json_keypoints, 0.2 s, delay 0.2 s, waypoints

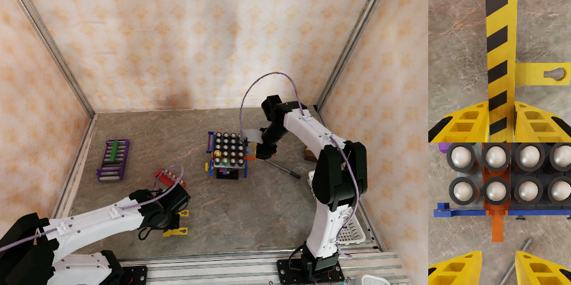R 385 -184 137, 10 27 -96, 99 -11 7, 30. L 165 147 60, 26 -2 -97, -4 -100 1, 20. Camera -119 16 833, 62 -4 -78, -5 -100 2
{"right": {"points": [373.9, -216.1, 252.4, 360.7, -181.3, 135.6, 410.2, -186.9, 139.0]}, "left": {"points": [134.0, 149.9, 175.7, 163.9, 126.8, 60.1, 165.6, 167.2, 59.5]}}

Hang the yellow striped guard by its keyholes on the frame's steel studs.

{"right": {"points": [374.9, -214.6, 251.5, 360.7, -180.4, 134.7, 410.4, -185.3, 137.9]}, "left": {"points": [133.9, 149.7, 184.0, 163.6, 138.2, 67.9, 164.3, 158.1, 67.8]}}
